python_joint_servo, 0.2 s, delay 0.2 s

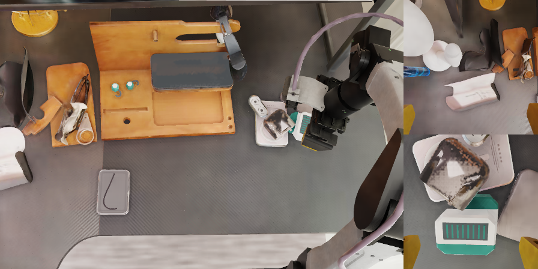R joints -15 104 73 -59 -11 -87, 323 -325 69, 5 20 -98, 96 -29 -1, 82. L joints 14 76 97 -84 7 11, 271 324 314, 47 0 -88, 3 -100 1, 94. Camera 2 -4 870, 33 -12 -94, -3 -99 11
right.servo_j([-0.254, 1.816, 1.269, -1.026, -0.199, -1.525])
right.gripper.move(0.082)
left.servo_j([0.242, 1.333, 1.700, -1.462, 0.117, 0.188])
left.gripper.move(0.094)

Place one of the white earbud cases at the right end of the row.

right.servo_j([-0.257, 1.827, 1.189, -0.938, -0.196, -1.527])
right.gripper.move(0.083)
